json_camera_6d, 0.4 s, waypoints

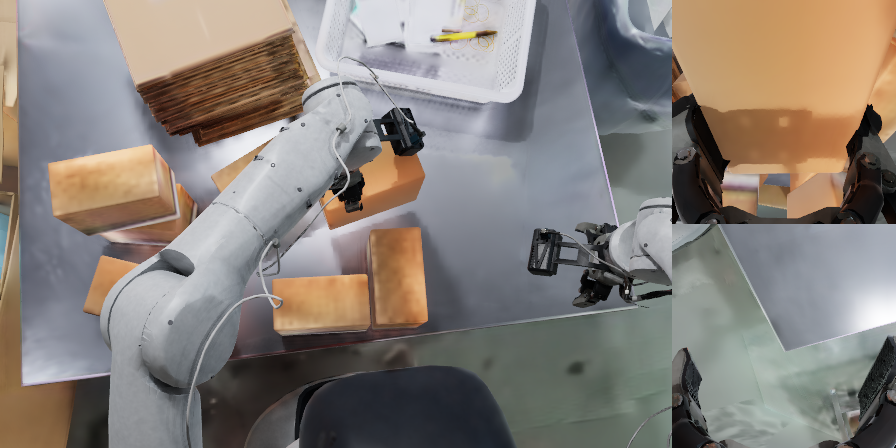R 406 73 1083, -9 21 97, 23 -95 22, 120. L 11 -69 1036, 3 21 98, 34 92 -21, 88. Camera 1261, 0 -23 -97
{"right": {"position": [0.406, 0.073, 1.083], "rotation": [-0.969, -0.243, -0.043, 0.227, -0.948, 0.222], "gripper": 0.120}, "left": {"position": [0.011, -0.069, 1.036], "rotation": [0.941, -0.335, 0.041, 0.336, 0.919, -0.206], "gripper": 0.088}}

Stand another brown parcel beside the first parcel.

{"right": {"position": [0.407, 0.073, 1.082], "rotation": [-0.969, -0.244, -0.044, 0.229, -0.948, 0.221], "gripper": 0.120}, "left": {"position": [0.020, -0.044, 1.138], "rotation": [0.998, -0.058, -0.001, 0.057, 0.972, -0.229], "gripper": 0.066}}
